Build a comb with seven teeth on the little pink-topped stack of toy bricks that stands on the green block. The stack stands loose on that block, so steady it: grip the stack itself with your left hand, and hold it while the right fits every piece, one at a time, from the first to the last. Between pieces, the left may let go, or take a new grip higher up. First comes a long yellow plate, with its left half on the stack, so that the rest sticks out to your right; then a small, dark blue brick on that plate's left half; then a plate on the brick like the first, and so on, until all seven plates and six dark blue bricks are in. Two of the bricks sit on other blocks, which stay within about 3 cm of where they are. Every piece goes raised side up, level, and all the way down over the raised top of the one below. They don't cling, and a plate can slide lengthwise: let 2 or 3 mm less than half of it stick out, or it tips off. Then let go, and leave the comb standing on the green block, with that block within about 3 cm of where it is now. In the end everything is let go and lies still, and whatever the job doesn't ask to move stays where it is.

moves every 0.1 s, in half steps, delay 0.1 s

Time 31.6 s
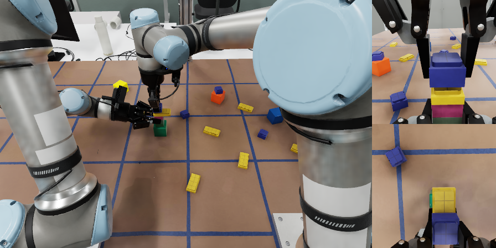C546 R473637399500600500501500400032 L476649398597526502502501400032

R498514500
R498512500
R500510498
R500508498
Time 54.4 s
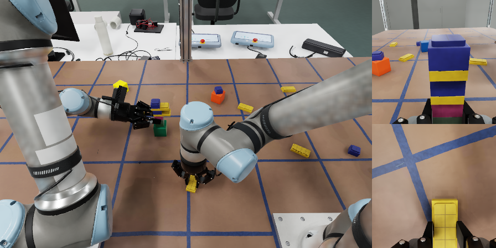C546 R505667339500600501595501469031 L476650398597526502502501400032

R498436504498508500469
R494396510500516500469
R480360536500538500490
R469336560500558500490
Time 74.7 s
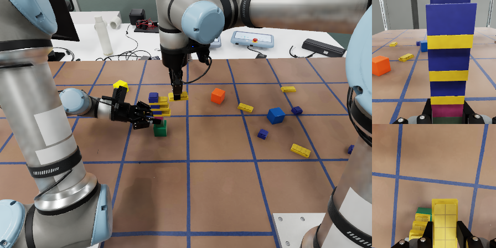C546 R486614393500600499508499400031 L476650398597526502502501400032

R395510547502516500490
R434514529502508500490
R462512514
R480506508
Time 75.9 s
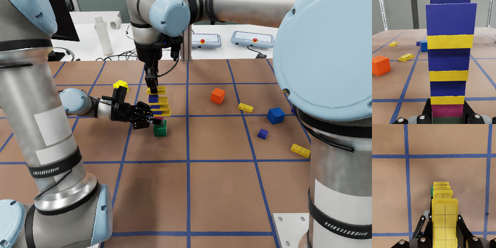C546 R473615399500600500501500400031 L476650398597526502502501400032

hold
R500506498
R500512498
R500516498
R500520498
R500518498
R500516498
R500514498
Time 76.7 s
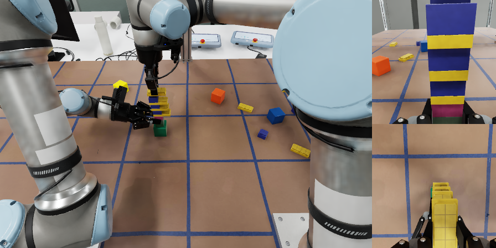C546 R473617399500600500501500400031 L476650398597526502502501400032

R500514500
R500514500
R500516500
R500514500
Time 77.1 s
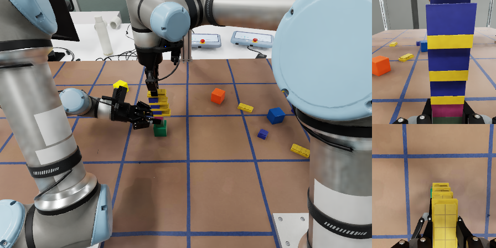C546 R473618398500600500501500400031 L476650398597526502502501400032

R500510500
R500508500
R500504500
hold
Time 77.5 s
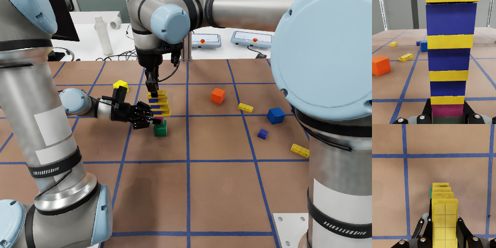C546 R473619398500600500501500400031 L476650398597526502502501400032

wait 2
R500504500
R500506500
R500506500498502500519
R500506500498502500519
R500502500498502500519
R500498500498502500519
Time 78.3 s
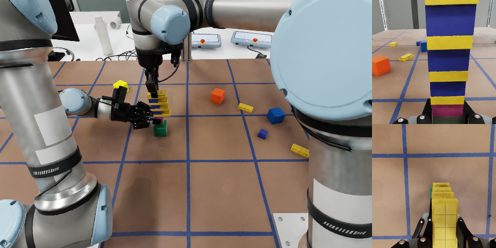C546 R473620398500600500501500400037 L476650398597526502502501400032

R502482500500500500512
R500464500
R522446500500502500500
R542428499
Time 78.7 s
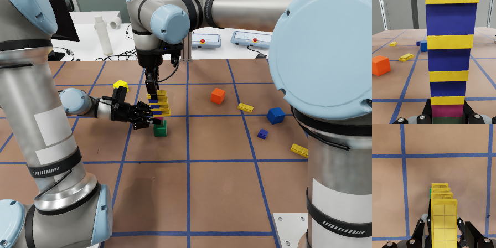C546 R473619398500600499501499400050 L476650398597526502502501400032

R594444497502508500500
R638466494502514500500
R676500492502520500500
R700528489502526500500
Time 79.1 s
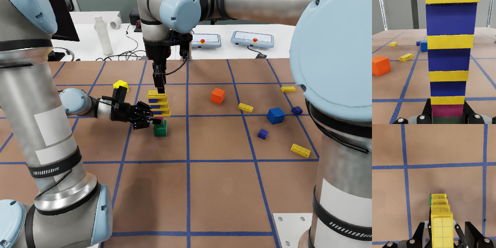C546 R485613398500600500497500400050 L476650398597526502502501400032

R712548489500532500500
R718560487500536500500
R720568487500540500500
R720570485500542500500
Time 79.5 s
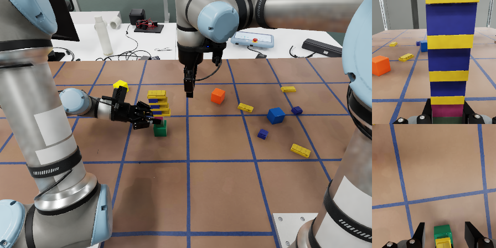C546 R510619397500600499483500401050 L476650398597526502502501400032

R720572485502544500500
R720572485502544500500
R720576487502544500500
R718578487502542500500
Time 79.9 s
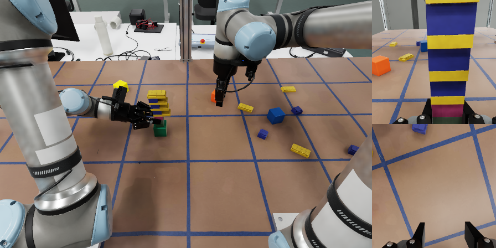C546 R540630395500600500464500407050 L476650398597526502502501400032

R712590487500540500500
R708598487500536500500
R680614488500530500500
R656624490500526500500
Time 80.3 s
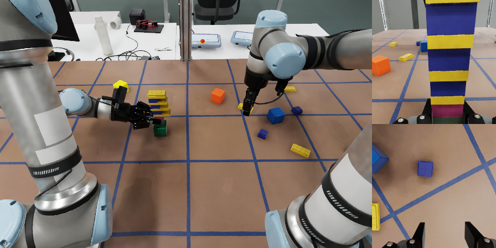C546 R562640394500600499451500413050 L476650398597526502502501400032

R610612493502518500500
R572598493500512500500
R542566495500506500500
R522540498
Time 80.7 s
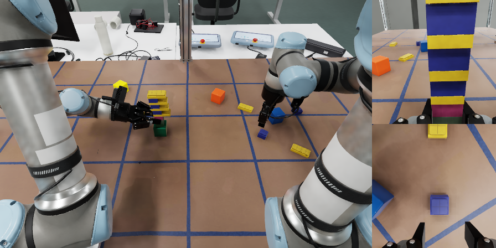C546 R575653393500600500445500417050 L476650398597526502502501400032

R512522500
R506510500
R502504502
hold
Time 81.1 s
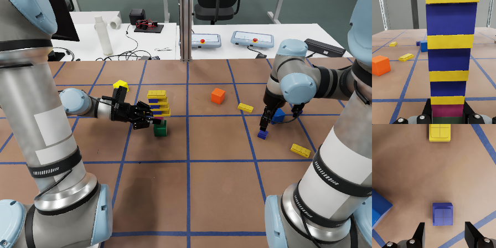C546 R576656393500600499444500417050 L476650398597526502502501400032

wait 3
R500510500
R500524500502500502500
R500548498
R500568496
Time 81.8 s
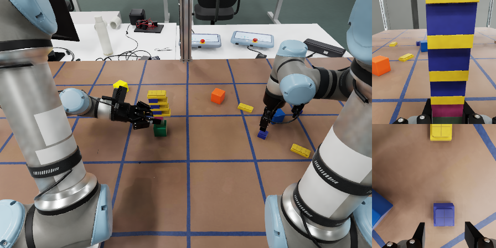C546 R576658393500600500444500417050 L476650398597526502502501400032

R500568496
R500562496
R500544498
R500528498
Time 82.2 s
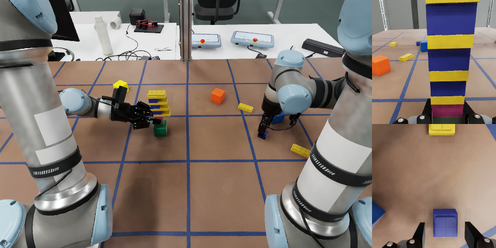C546 R576665393500600500444500417050 L476650398597526502502501400032

R500516498500500500460
R500508498500500500460
R500504498500500500460
hold
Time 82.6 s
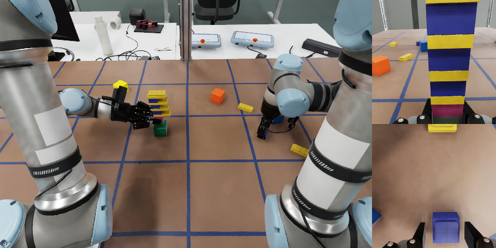C546 R576667393499600501444500417033 L476650398597526502502501400032

R500486498500500500466
R500470498500500500468
R492424498498496500468
R484382500500494500468
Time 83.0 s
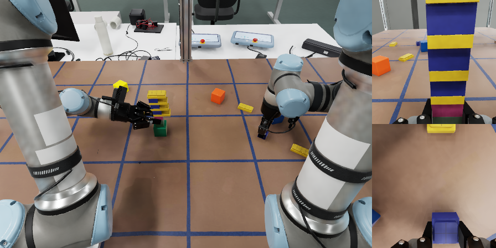C546 R576664393499600500445500417032 L476650398597526502502501400032

R448348505500488500490
R412328505500482500490
R370332508500474500490
R336342508500468500490
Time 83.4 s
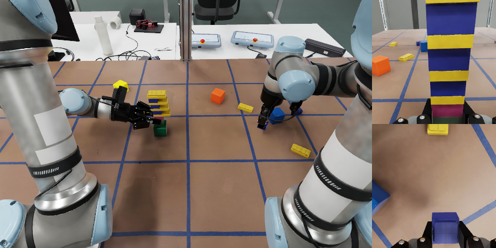C546 R569648394499600500449499414032 L476650398597526502502501400032

R310362508500464500490
R292380507500460498490
R282394507502458498490
R276404507500456498490
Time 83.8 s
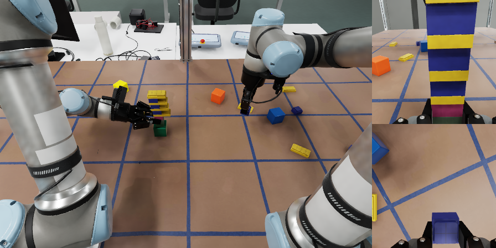C546 R543631395500600500465500406032 L476650398597526502502501400032

R274410507500456500490
R272412507500456500490
R270414507500456500490
R270414507500458500490
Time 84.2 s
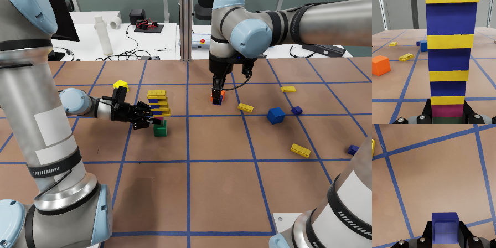C546 R520622396500600500481500402032 L476650398597526502502501400032

R268416507500462500490
R268418507500466500490
R278440507500474500490
R288460505500482500490
